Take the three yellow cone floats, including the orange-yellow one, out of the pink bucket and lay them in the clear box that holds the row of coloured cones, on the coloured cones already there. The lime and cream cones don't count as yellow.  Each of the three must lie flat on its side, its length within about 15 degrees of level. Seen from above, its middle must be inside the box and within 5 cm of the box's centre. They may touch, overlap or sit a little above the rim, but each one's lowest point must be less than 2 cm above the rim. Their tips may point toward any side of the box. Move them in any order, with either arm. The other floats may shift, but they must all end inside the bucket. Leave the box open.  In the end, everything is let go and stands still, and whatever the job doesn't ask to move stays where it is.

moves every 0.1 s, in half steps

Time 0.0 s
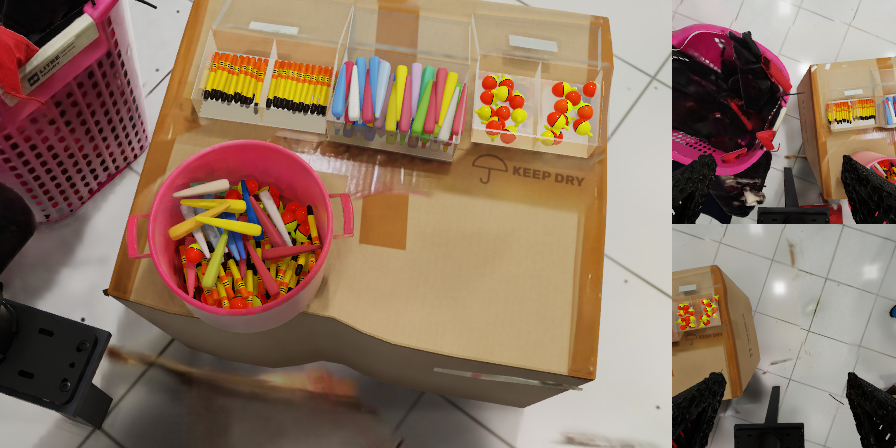C567 R600609315516589543594500466094 L429609372515590542595498470094

L520512481497514503460
L538526461494528507460
L541524457496528507460
L543518448500534508466
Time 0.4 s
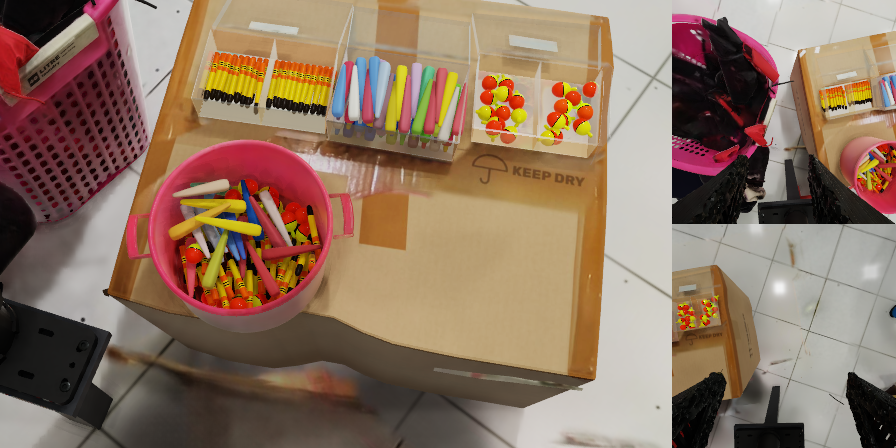C567 R600609315516589543594500466094 L435614368517592535592499460038

L544514444502536509475
L536512452502532507491
L538518450500534508500
L541522447497536510500
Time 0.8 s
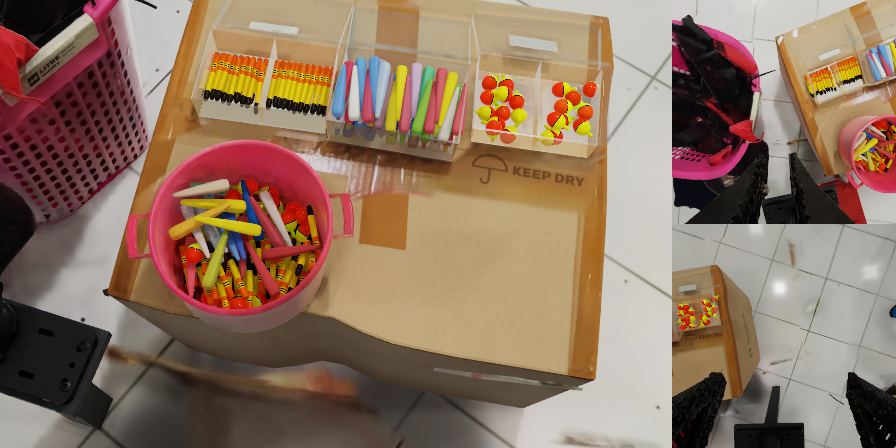C567 R600609315516589543594500466094 L442618360519593530583501444021

L540520453498532508500
L538520450498534508500
L540522447498534508500
L534518453498530508500
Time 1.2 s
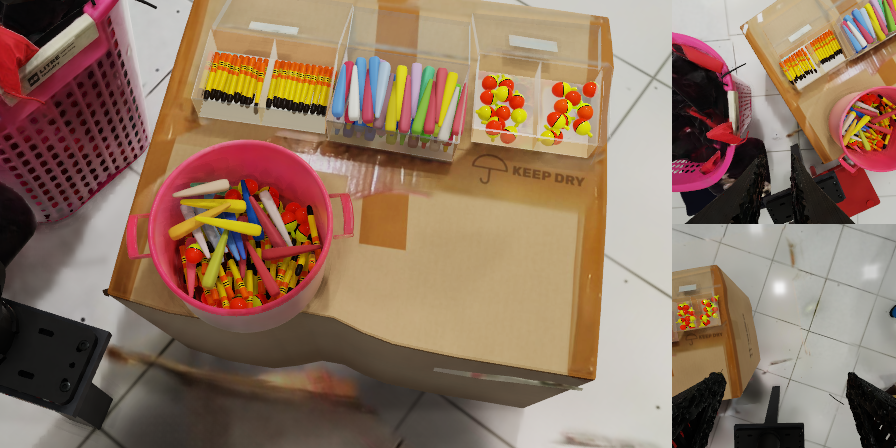C567 R600609315516589543594500466094 L450623352520595523571502429021

L538522450498532508500
L539526448498534508500
L533522455498530506500
L537524456500532506500
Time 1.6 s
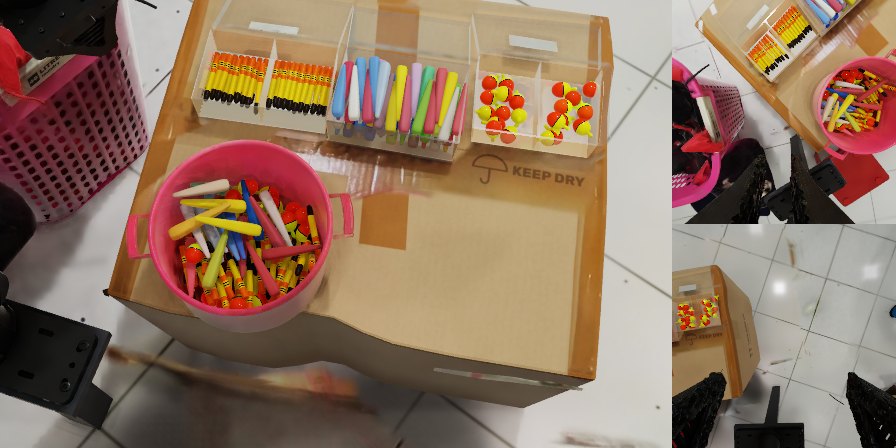C567 R600609315516589543594500466094 L456628344519597516557502418021

L541526457501534504500
L537524463501530504500
L540528461499532504500
L544532462499534504500
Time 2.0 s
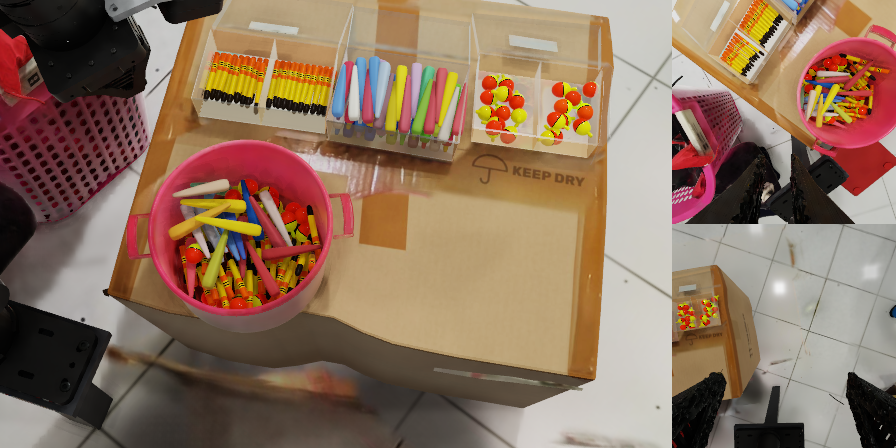C567 R600609315516589543594500466094 L462633337517598511542503409021

L538530467499530504500
L538536467496530505500
L538536473496528505500
L540540469496530505500
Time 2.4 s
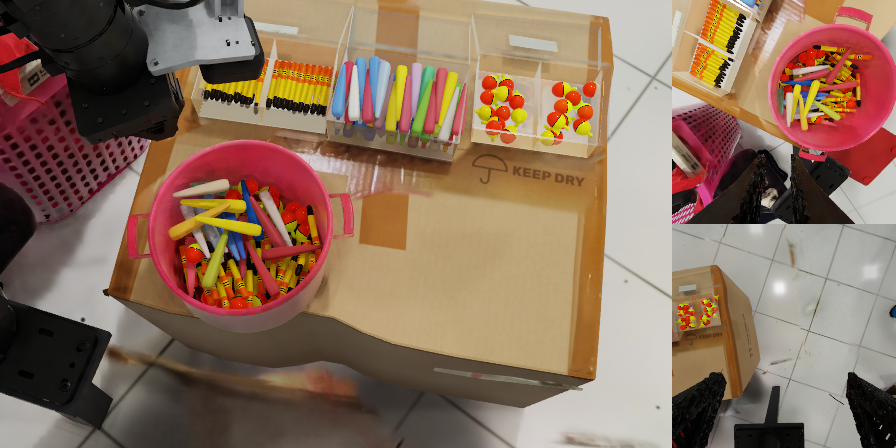C567 R600609315516589543594500466094 L467639331514599506527502404021

L528528481497522503500
L523522484498520501500
L523518485498518499500
L522522481498518501500
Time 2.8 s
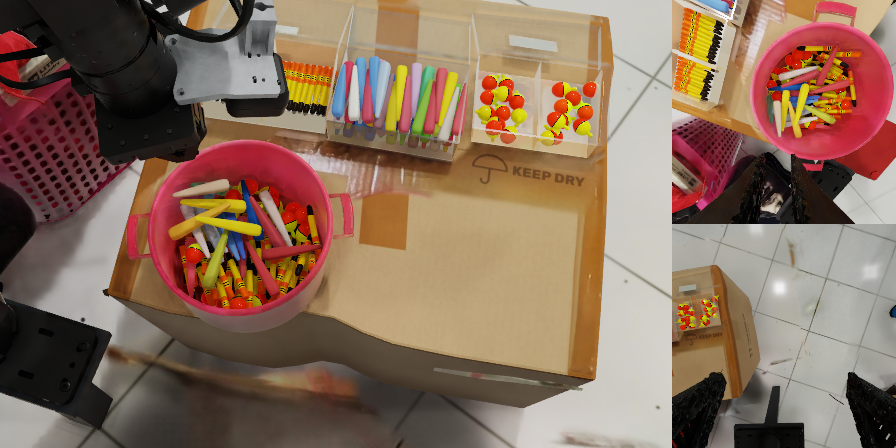C567 R600609315516589543594500466094 L471643329513599504517502402021

L519522482497516503500
L516518486496514501500
L514516487496514501500
L512516485496512501500
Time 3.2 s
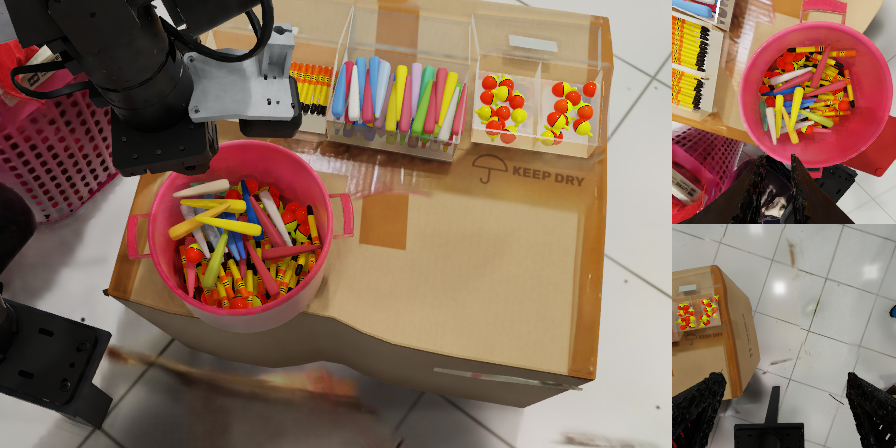C567 R600609315516589543594500466094 L473645328512599503512501401021

L515516483496514501500
L513516483496512501500
L510510486496508501500
L507506489496506501500
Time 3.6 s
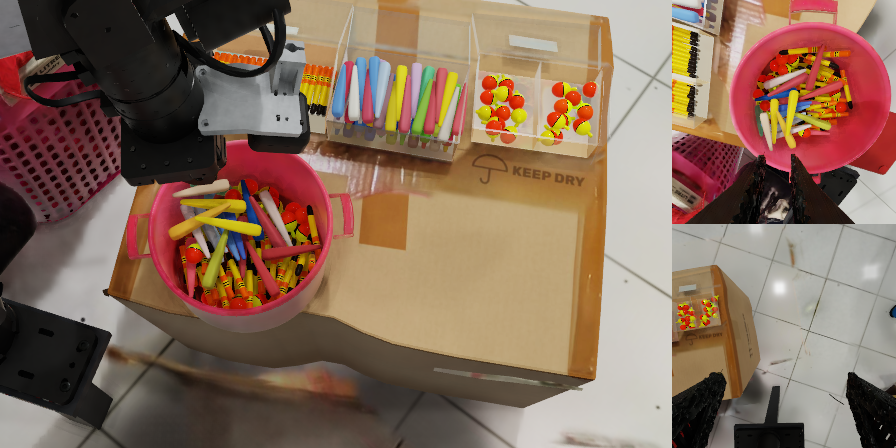C567 R600609315516589543594500466094 L474647326511599502508501400021

L505504491496504501500
L505502491496504499500
L505502491
L505502491
L503502490496504499500
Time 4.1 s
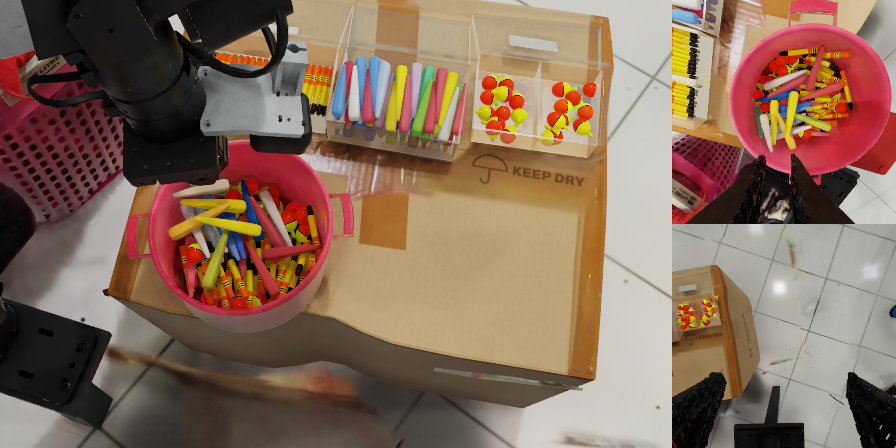C567 R600609315516589543594500466094 L474647326511599502508501400021

L503502490496504501500
L503502490496504501500
L503502490496504501500
L503502490496504501500
L503502490496504501500
L502502492
L500500492
L500498494
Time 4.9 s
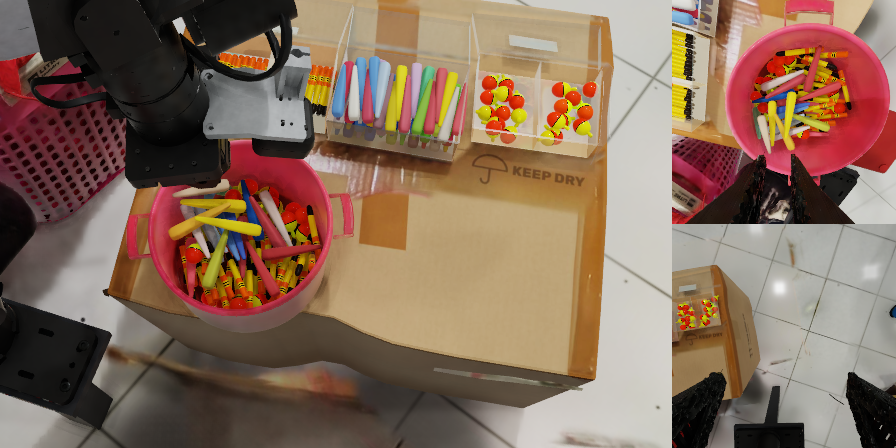C567 R600609315516589543594500466094 L474648326511599501506500400021

L499498496
L499498496
L499498496
L499498496
L499498496
L499498496
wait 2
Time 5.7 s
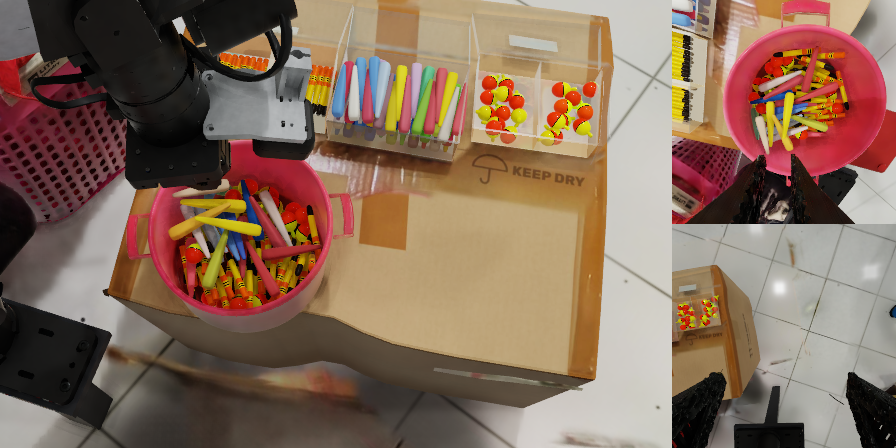C567 R600609315516589543594500466094 L475648326511599500506499400021

hold
L512524493505508505500
L522544489508514510500
L526558488510516515500
L518546503513508512500
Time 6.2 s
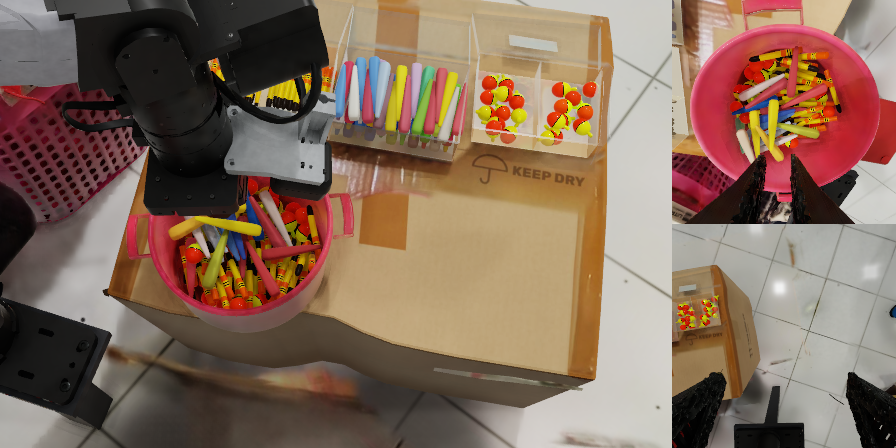C567 R600609315516589543594500466094 L477653321505600498497498400021

L515538514515506506500
L510532517515504504500
L508536517515504506500
L506534514514504508500
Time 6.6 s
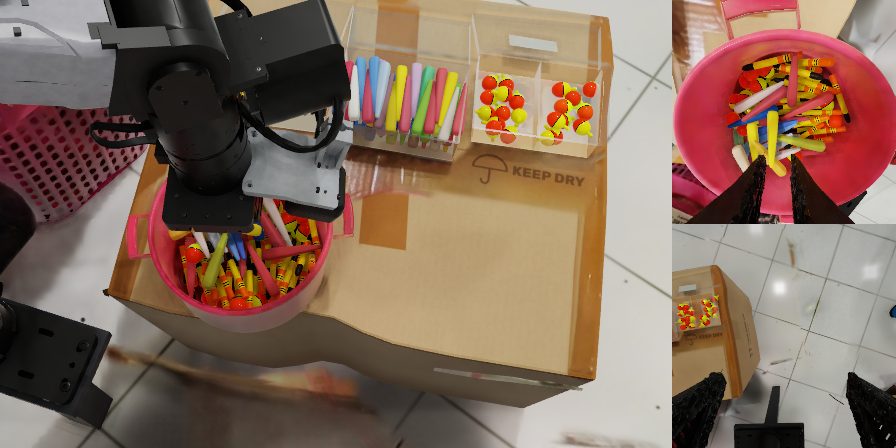C567 R600609315516589543594500466094 L479658321503600501493502400021

L505530514513504506500
L504526516513504506500
L502524515513504506500
L503524513512504508500
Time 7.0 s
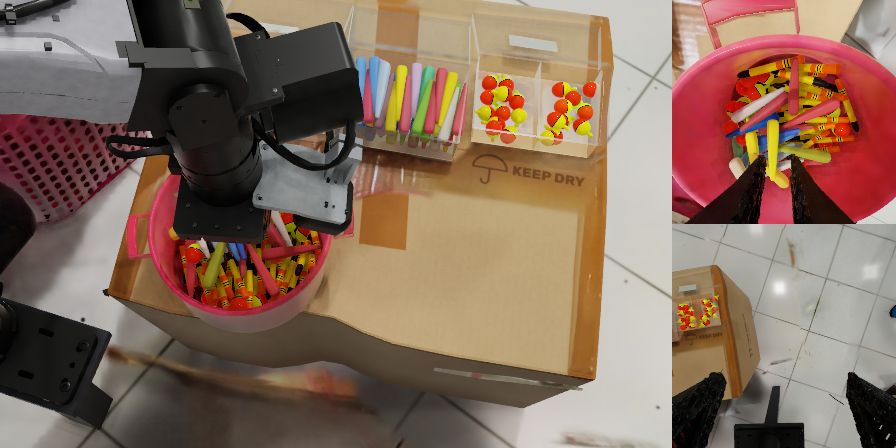C567 R600609315516589543594500466094 L480661321501600504490504401021

L501524513511504507500
L498518514509502505500
L496514514510500503500
L496508514510500503500
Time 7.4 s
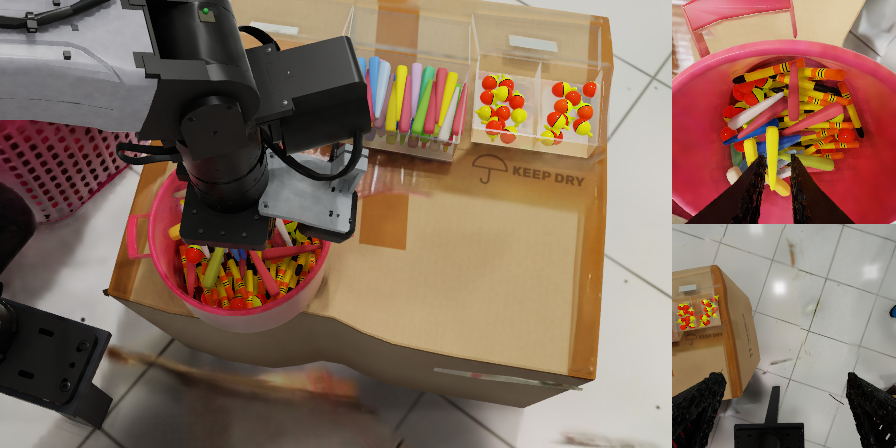C567 R600609315516589543594500466094 L481663321499600505489505401021

L496508514510500503500
L496506514508500502500
L494506513508500502500
L495506511507500504500
L495506511507500504500
L495506511507498504500
L495506511507498504500
L495506511508498502500
L496506514508498502500
L495506511508498502500
L495506511507498504500
L494506513507498504500
L494506513507498504500
L494506513508498502500
L495504511508498502500
L495504511508498502500
L494504513507498504500
L495504511507498504500
L494504513508498502500
L496504514508498502500
L497504512508498502500
L497504512508498502500
L496504514508498502500
L494504513508498502500
L495504511508498502500
L495504511508498502500
L494504513508498502500
L494504513508498502500
L494504513508498502500
L495504511508498502500
L495504511507498504500
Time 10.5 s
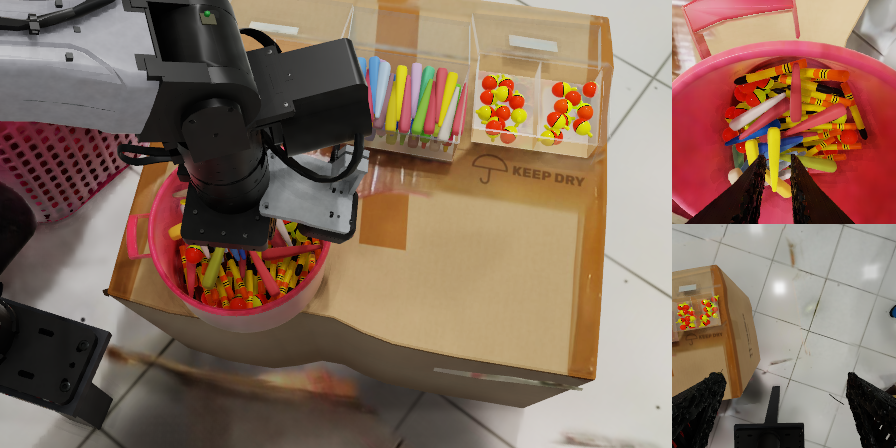C567 R600609315516589543594500466094 L481663322499600506489506401021

L495504511505498504500
L495504509
L497504510
L497514510
L497524512
L497528512
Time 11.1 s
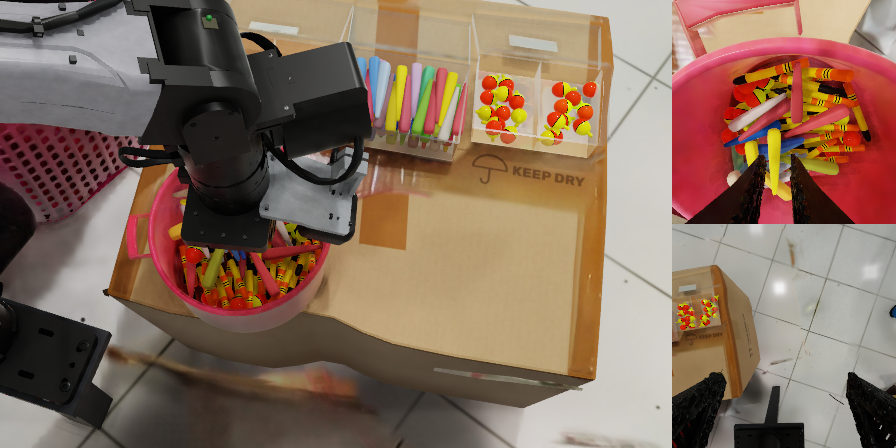C567 R600609315516589543594500466094 L480665322499600506488506401021

L497528512
L501524513
L501522513
L499518512
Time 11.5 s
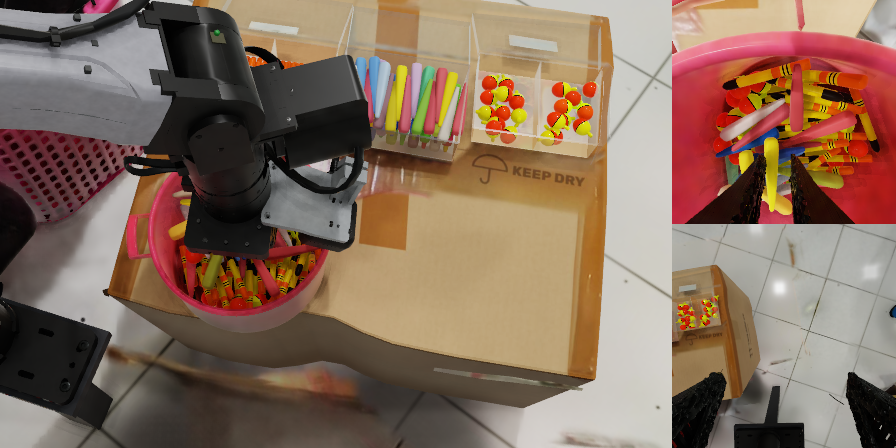C567 R600609315516589543594500466094 L480668322499600506488506401021

L499518512
L499518512
L497516512
L497512512
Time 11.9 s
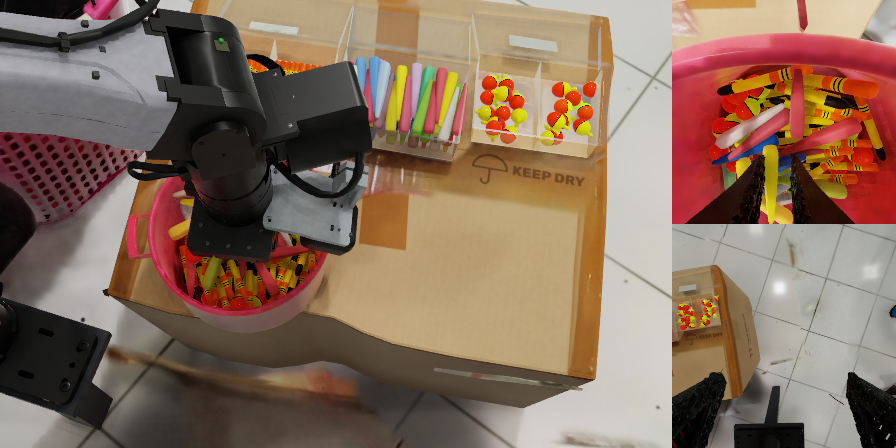C567 R600609315516589543594500466094 L481670322499600506488506401021

L497508512
L495508511
L495506511
L493506511
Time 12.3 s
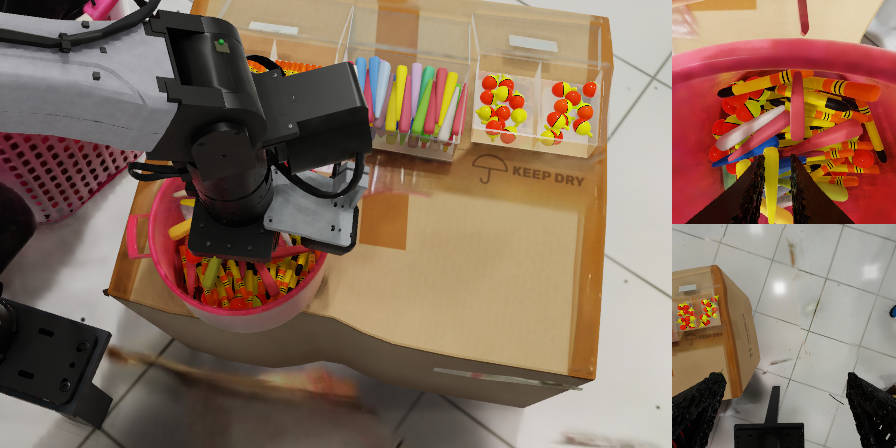C567 R600609315516589543594500466094 L481670322499600506488506401021

L493506511
L493506511
L493506511
L495506511
L495506511
L497504510
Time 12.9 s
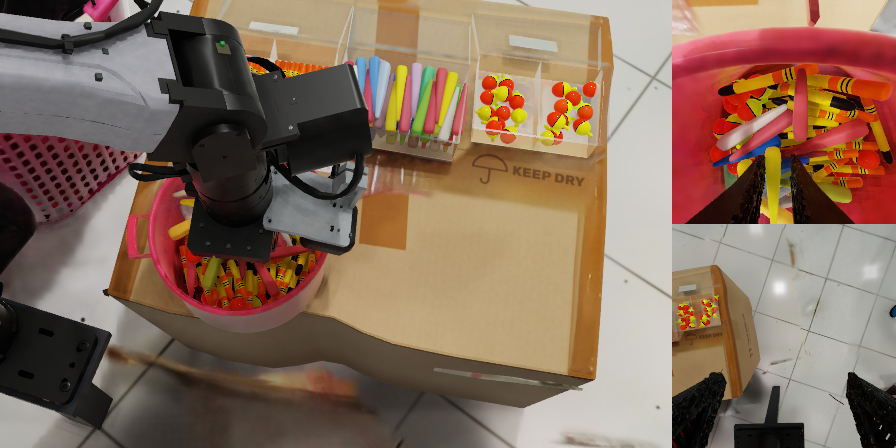C567 R600609315516589543594500466094 L481670322498600507488507401021

L496502507
L496502505
L496502505
L496502505
L498502506
L496502505
L498502506
L498502506
L496502505
L498502506
L496502505
L498502506
L496502505
L498504506
L498506506
L498506506502498501495
L496504505502498501495
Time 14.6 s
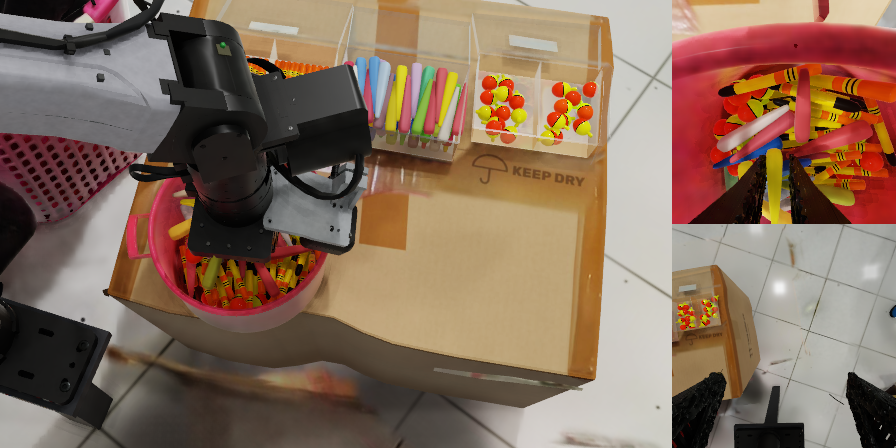C567 R600609315516589543594500466094 L480671323498600508488507401018

L496502505502498501494
L498502506502498501494
L498500506502498501494
L499500504502498501495
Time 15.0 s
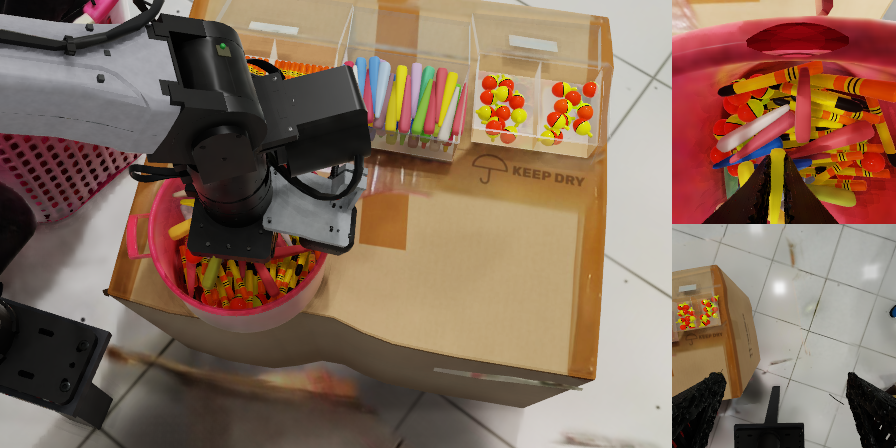C567 R600609315516589543594500466094 L480671323498600508488508401011

L499502504502498501495
L499502504502498501495
L499500504502498501495
L497502503500498500507
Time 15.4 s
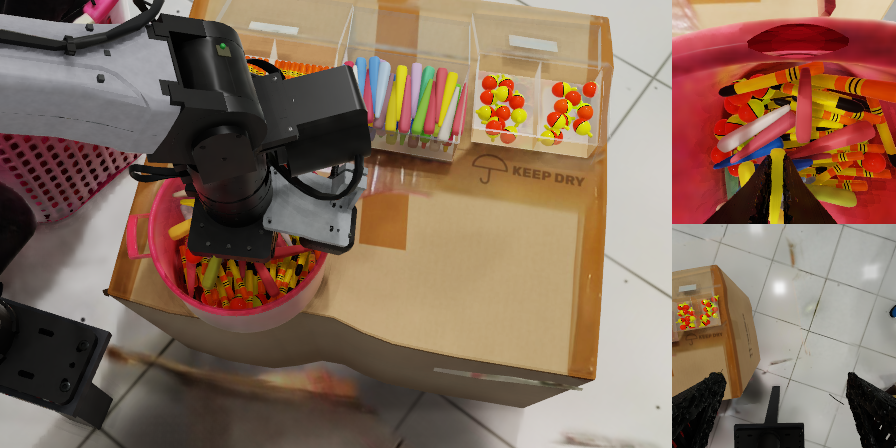C567 R600609315516589543594500466094 L480671323498600508488508401010

L497494503
L498486501
L498470501
L502456501
L502434501503488497500
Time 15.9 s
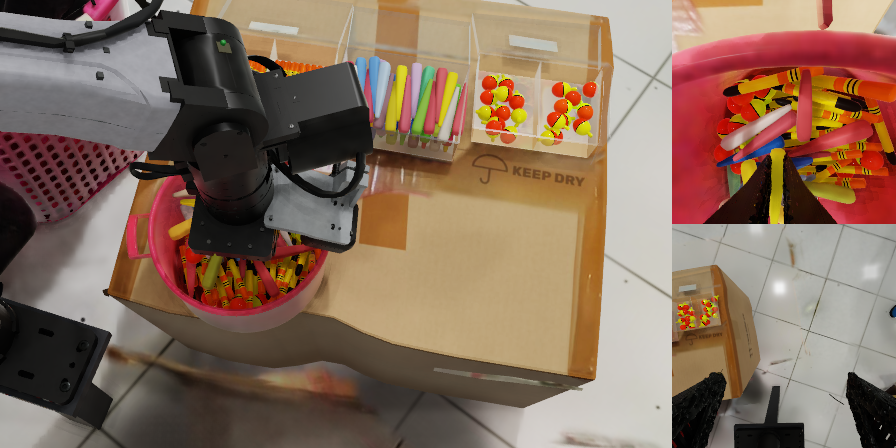C567 R600609315516589543594500466094 L481669323499600508488508401010

L498418499504478493500
L492410498505466491500
L486408498505458491500
L484430498504466495500
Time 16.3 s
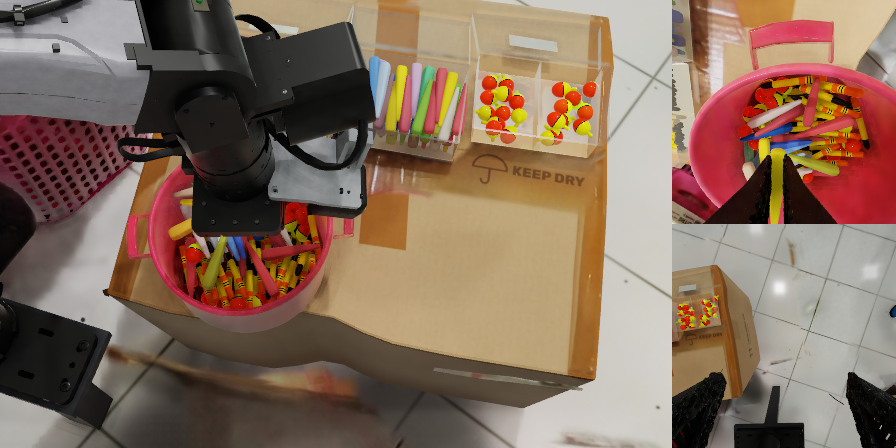C567 R600609315516589543594500466094 L483659324503599511501510401010

L483454495502476499500
L481474495501486502500
L486476496501490502500
L490476497500492500500
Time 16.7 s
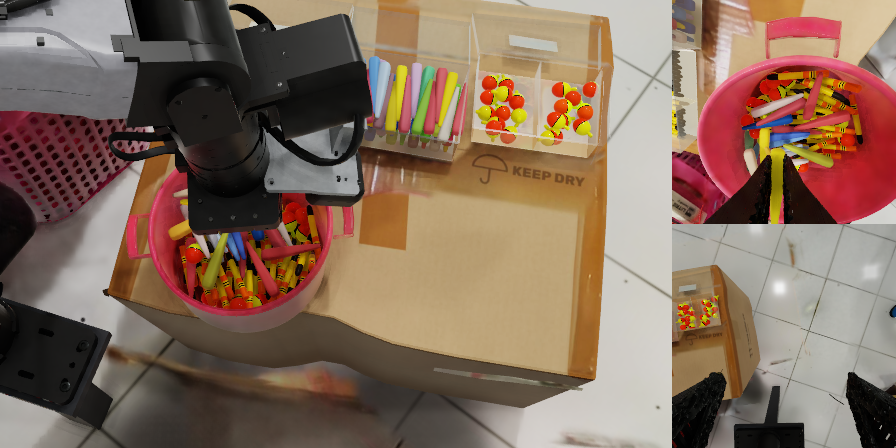C567 R600609315516589543594500466094 L481658324502599511507511401010

L492476498501494498500
L494476498
L494476498
L494476498
L494476498
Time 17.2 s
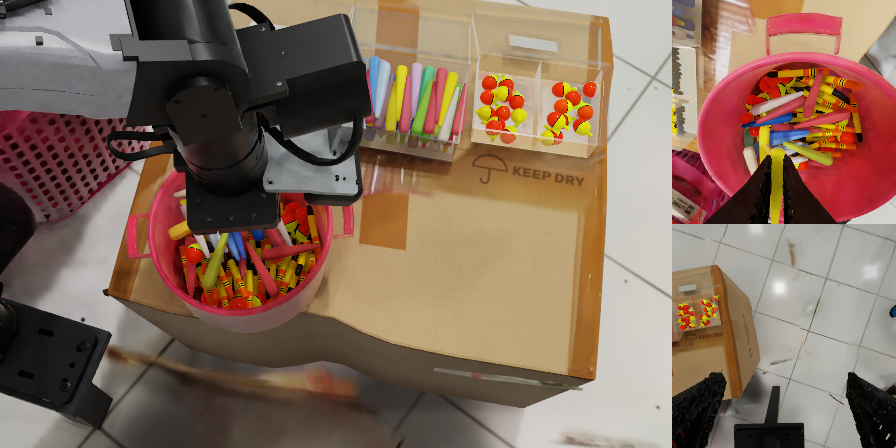C567 R600609315516589543594500466094 L481657324501599511508510401010

L496478499
L498484499
L498492499
L499500498
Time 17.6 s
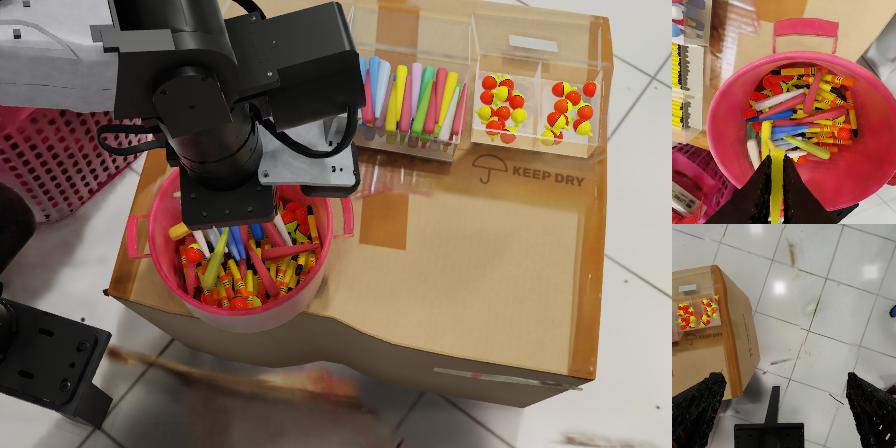C567 R600609315516589543594500466094 L481654324502599511509511401010

hold
hold
hold
L518498519503486497500
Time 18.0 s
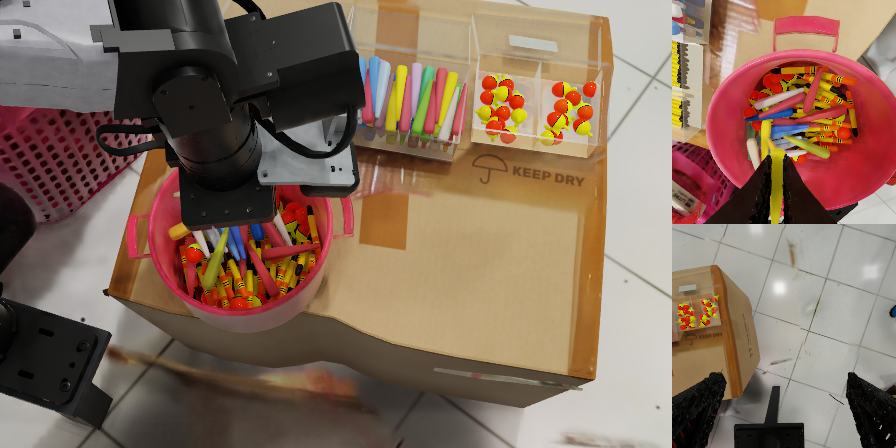C567 R600609315516589543594500466094 L481654324502599511510511401010

L535496539504470493500
L549494555505458489500
L554502567507450489500
L556508569507448489500
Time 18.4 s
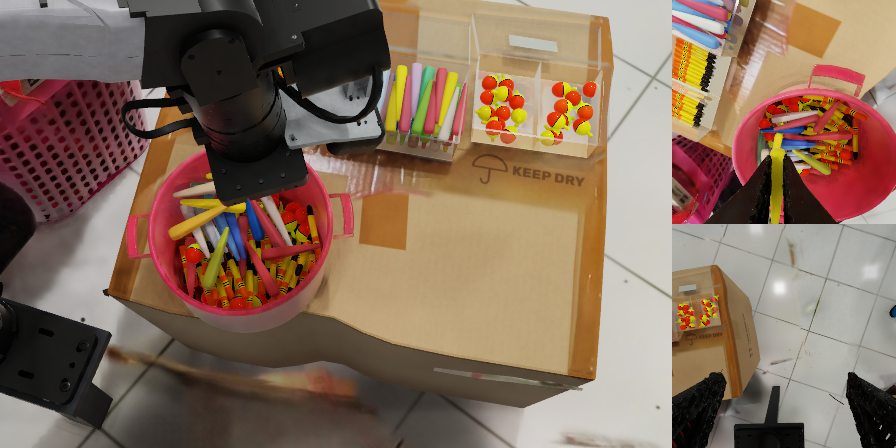C567 R600609315516589543594500466094 L486652330504599514528512405010

L560508570508446488500
L565508574509446484500
L568508577509444482500
L568510579509444482500
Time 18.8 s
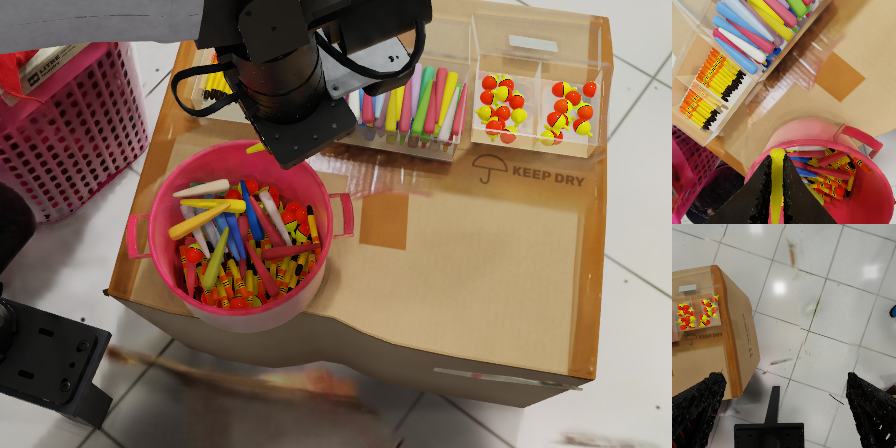C567 R600609315516589543594500466094 L493651338505598518552512416010

L570512579509444482500
L570514579511444482500
L569516581511444482500
L567516581511444482500
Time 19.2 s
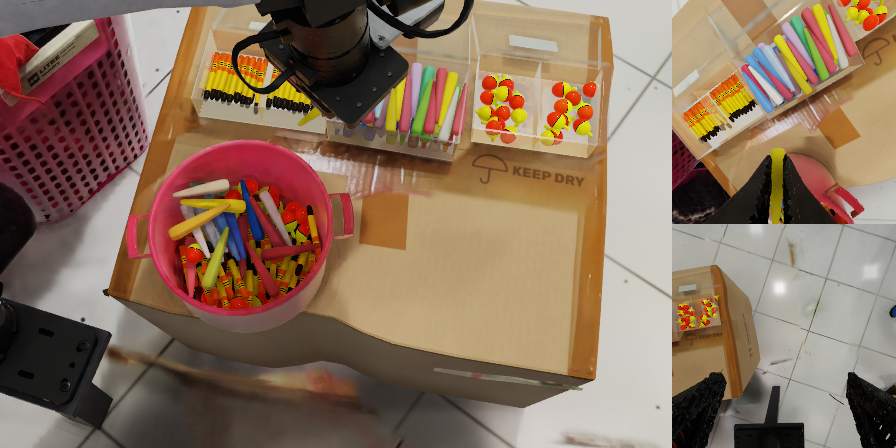C567 R600609315516589543594500466094 L502651348506597523573511432010

L567516583511442482500
L565522582511442482500
L563528581511442482500
L553550573511442484500
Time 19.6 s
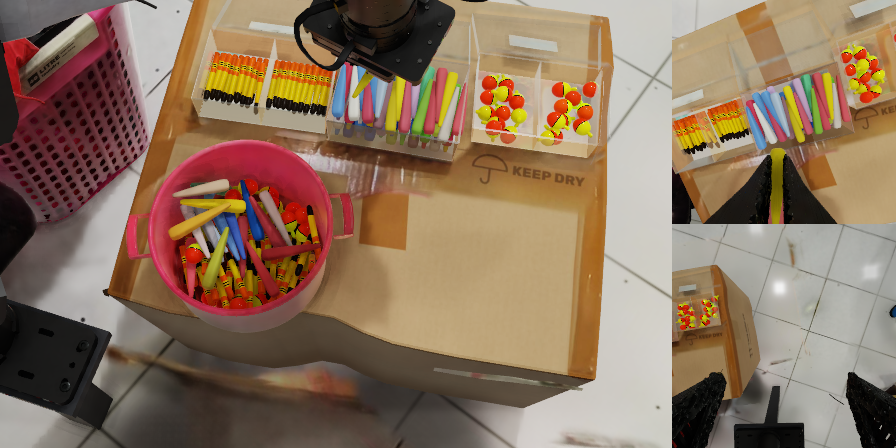C567 R600609315516589543594500466094 L510651357507596528589507454010

L544564566511444484500
L531558552509458488500
L526558542509468490500
L520554534509478490500
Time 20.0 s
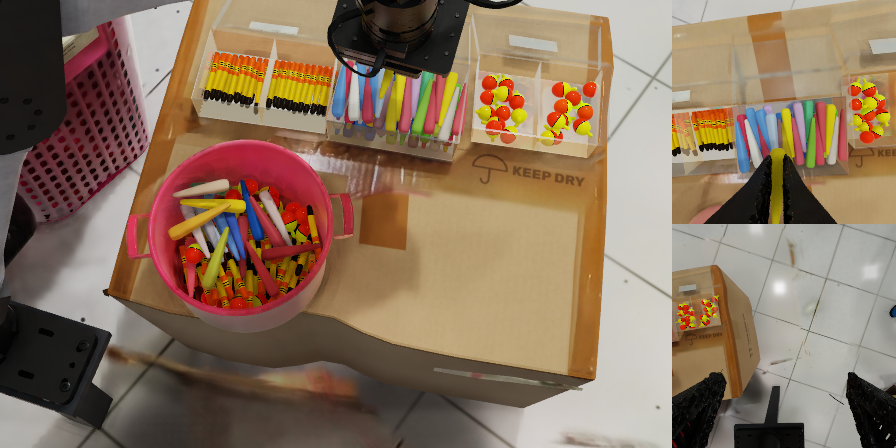C567 R600609315516589543594500466094 L513657361505595531596504472010

L516558531508482492500
L510566525505486497500
L508564525504490499500
L508562523504494499500
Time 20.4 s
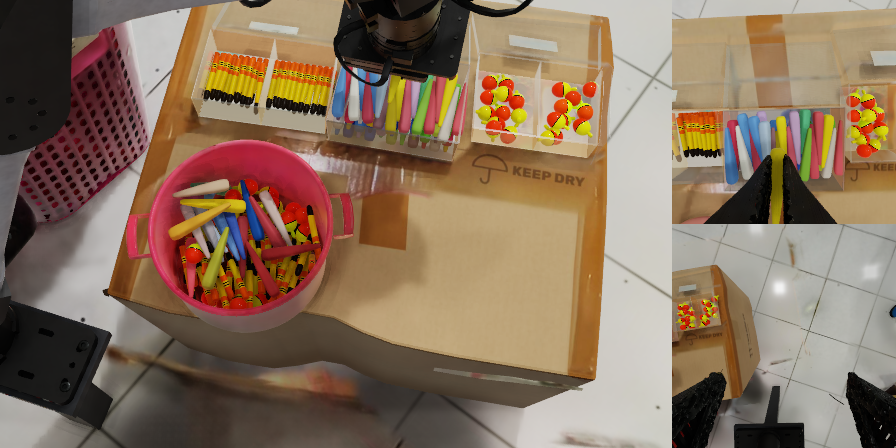C567 R600609315516589543594500466094 L514660362507594533597501477010

L504562522504496501500
L504558522503496503500
L504556522503496503500
L502556521503496503500
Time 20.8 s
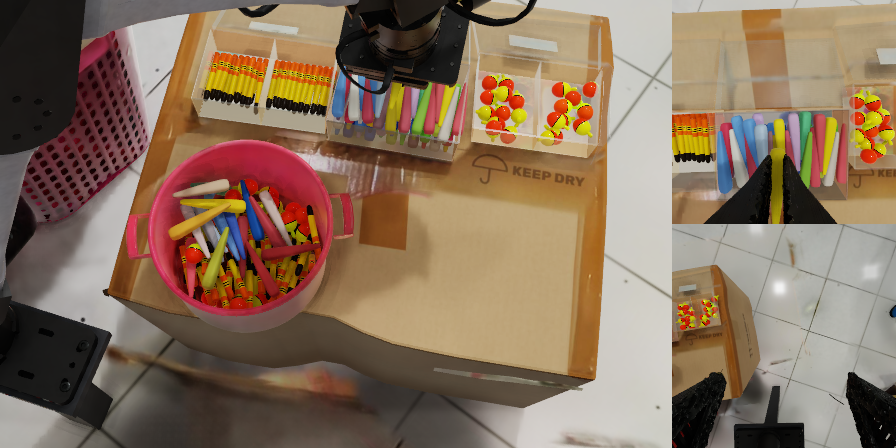C567 R600609315516589543594500466094 L515663362507594533597501477010

L501552519
L499548518503496503500
L501546519
L499544518
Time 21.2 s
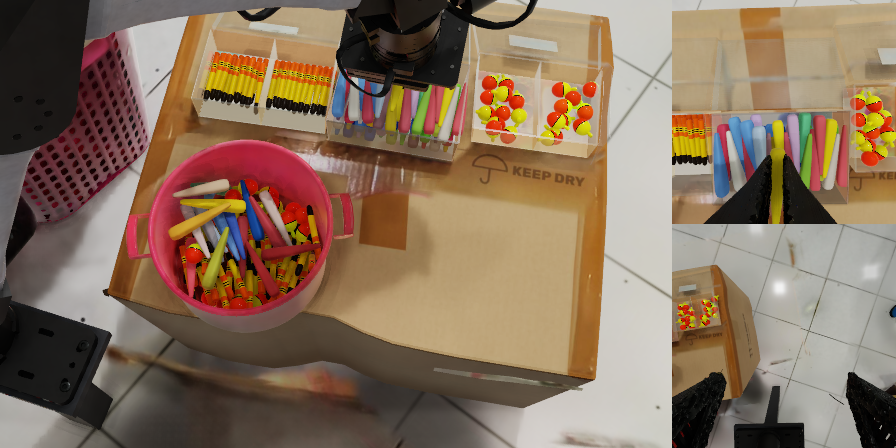C567 R600609315516589543594500466094 L515664362507594533597500478010

L499544518
L497544518503496505500
L497544518503496505500
L497544518
L497544518
L497544518
L498538516
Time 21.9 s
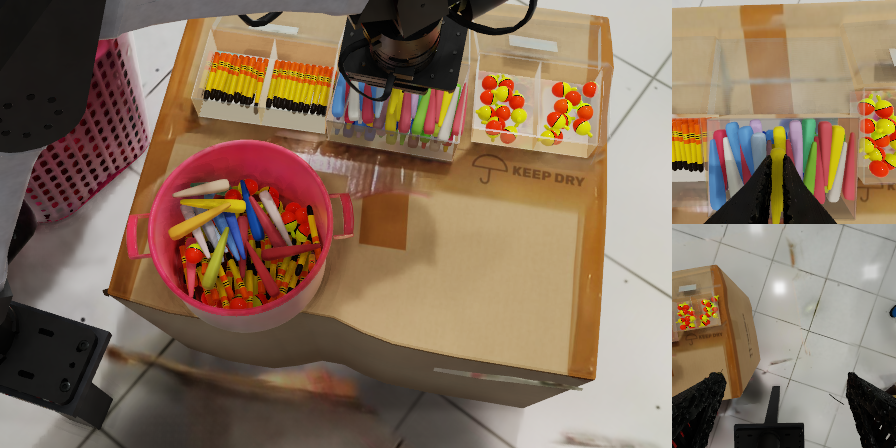C567 R600609315516589543594500466094 L514668363505594534598502479010

L499522510
L504504507
L505496504
L503496503
